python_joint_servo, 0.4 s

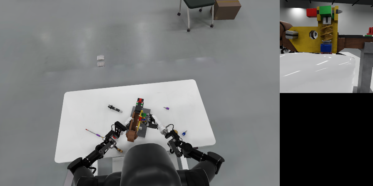R joints 20 -26 32 98 -47 -23 5, 392 -35 175, 14 97 19, 99 -14 1, 36, tips -58 131 185, -67 183 196, -55 135 143, -77 133 138, -98 136 136. L joints -24 15 -34 -79 53 5 -6, 396 -13 124, -6 -100 -2, 100 -6 -1, 10, tips 23 140 189, 29 170 200, 30 137 150, 52 135 148, 72 138 148. Camera 2 -7 1229, 50 -1 -87, -6 -100 -2
right.servo_j([0.343, -0.455, 0.564, 1.719, -0.815, -0.405, 0.081])
right.gripper.move(0.036)
right.move_thumb(-0.058, 0.131, 0.185)
right.move_index(-0.067, 0.183, 0.196)
right.move_middle(-0.055, 0.135, 0.143)
right.move_ring(-0.077, 0.133, 0.138)
right.move_little(-0.098, 0.136, 0.136)
left.servo_j([-0.415, 0.266, -0.595, -1.371, 0.934, 0.095, -0.112])
left.gripper.move(0.010)
left.move_thumb(0.023, 0.140, 0.189)
left.move_index(0.029, 0.170, 0.200)
left.move_middle(0.030, 0.137, 0.150)
left.move_ring(0.052, 0.135, 0.148)
left.move_little(0.072, 0.138, 0.148)

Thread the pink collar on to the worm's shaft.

right.gripper.move(0.041)
left.servo_j([-0.413, 0.245, -0.595, -1.329, 0.926, 0.067, -0.157])
left.gripper.move(0.000)
left.move_thumb(0.023, 0.139, 0.189)
